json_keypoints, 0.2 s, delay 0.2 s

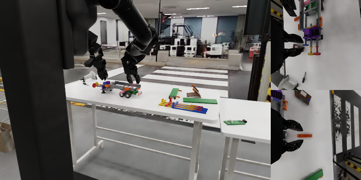R 593 -70 65, 50 -3 -87, -7 -100 -1, 40. L 528 160 95, 34 -4 -94, 11 99 0, 20. Camera -728 -628 412, 89 37 -27, 39 -92 0
{"right": {"points": [533.7, -66.3, 168.9, 595.2, -39.6, 65.0, 591.1, -99.5, 64.6]}, "left": {"points": [487.6, 164.3, 207.9, 530.0, 179.8, 95.0, 525.8, 140.2, 95.0]}}

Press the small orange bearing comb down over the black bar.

{"right": {"points": [535.4, -67.1, 162.6, 597.0, -40.6, 58.5, 592.6, -101.7, 58.4]}, "left": {"points": [487.7, 164.2, 207.9, 530.0, 179.8, 94.9, 525.8, 140.2, 94.9]}}
